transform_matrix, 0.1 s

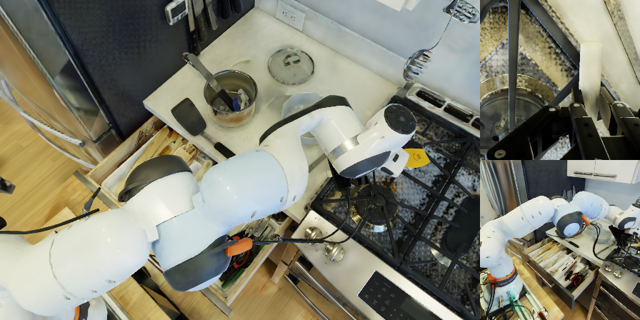R 761 -256 80, 12 11 -99, 59 79 16, 20. Camera 232 -321 979, 34 31 -89, 68 -74 0
matrix: -0.799 0.589 0.119 0.761 0.600 0.793 0.105 -0.256 -0.033 0.156 -0.987 0.080; gripper: 0.020

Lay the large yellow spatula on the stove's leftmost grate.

matrix: -0.784 0.611 0.109 0.763 0.620 0.781 0.080 -0.265 -0.036 0.130 -0.991 0.061; gripper: 0.000
